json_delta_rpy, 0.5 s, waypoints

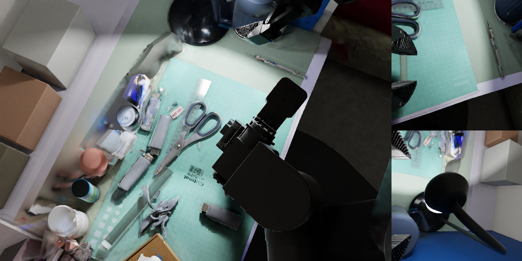R 272 -243 200, 57 4 -82, 12 -99 4, 105. L 176 -58 58, 0 -33 -94, -97 24 -8, 39. Camera 197 142 878, 9 -21 -97, -91 -40 0

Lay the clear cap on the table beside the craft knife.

{"left": {"position": {"x": -10.4, "y": -121.4, "z": -2.4}, "rotation": {"roll": -9.8, "pitch": 4.4, "yaw": 5.7}, "grip": 0.34}}
